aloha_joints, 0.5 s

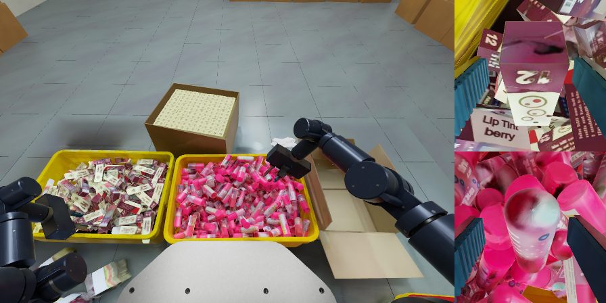R joints 165 -106 122 -1 -12 -71 29, 604 -196 248, -2 40 -92, 34 86 37, 49. L joints -100 -90 58 -87 -6 90 -97, 422 591 199, 19 -12 -97, 77 63 8, 52. Torso joints 112. Base. Camera 154 0 1006, 61 0 -79, 0 -100 0
[-1.753, -1.568, 1.004, -1.512, -0.106, 1.565, -1.687, 0.56, 2.886, -1.848, 2.128, -0.018, -0.205, -1.231, 0.512, 0.54, 0.112, 0.000, 0.000, 0.000]

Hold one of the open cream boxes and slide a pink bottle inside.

[-1.755, -1.568, 1.005, -1.516, -0.106, 1.572, -1.687, 0.55, 2.887, -1.854, 2.151, -0.001, -0.227, -1.246, 0.515, 0.52, 0.104, 0.000, 0.000, 0.000]
